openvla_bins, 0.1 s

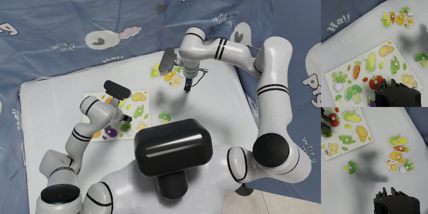R 123 -89 922, 10 30 95, 31 -92 26, 22. L -154 40 920, 8 10 99, 90 42 -12, 22. Camera 950, 0 -27 -96

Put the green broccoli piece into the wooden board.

130 126 129 128 130 136 86 139 128 128 126 128 132 89
